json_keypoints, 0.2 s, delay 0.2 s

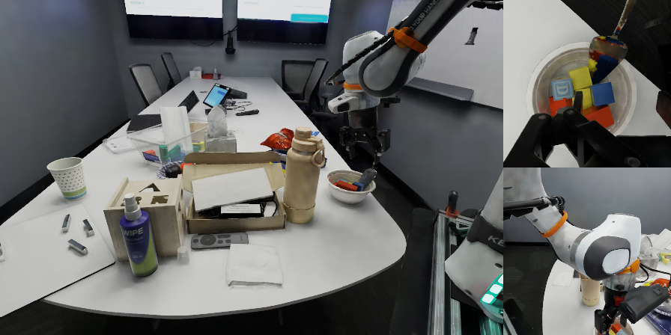R 305 -222 139, -20 -16 -97, -96 23 16, 74. Camera 180 551 447, 52 -73 -44, -81 -59 2
{"arm": {"points": [328.4, -202.8, 255.3, 350.0, -232.6, 131.8, 259.8, -211.1, 146.6]}}

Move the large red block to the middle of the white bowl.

{"arm": {"points": [325.4, -185.2, 233.2, 364.6, -196.5, 111.0, 270.9, -190.6, 116.6]}}
